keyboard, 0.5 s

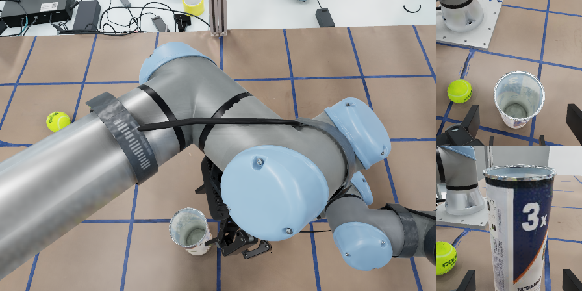R -25 657 106, -92 34 -20, -21 1 98, 87. L -46 508 104, -61 78 -13, -21 0 98, 88. Camera 774, -4 90 44, 100 4 0

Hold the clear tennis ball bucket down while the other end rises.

-
